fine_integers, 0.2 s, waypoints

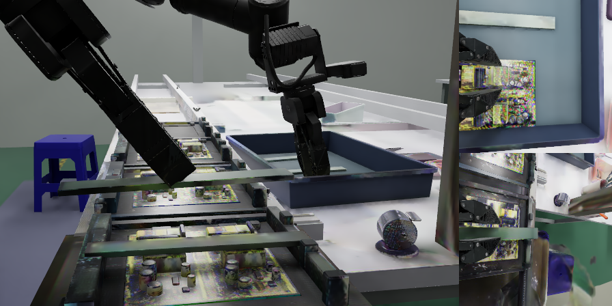R 260 -331 162, 60 4 -80, 6 -100 0, 24. L 547 111 27, 24 2 -97, 8 -100 0, 42. Camera 237 -718 254, 17 96 -21, 98 -18 0
25960,-33135,16225,-29546,-868,-9937,2376,54699,11062,2693,-31040,-1167,-3746,4191

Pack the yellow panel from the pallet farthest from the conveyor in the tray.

25949,-33125,16226,-29533,-876,-9937,0,54793,11964,5081,-31046,-1166,-3875,4784
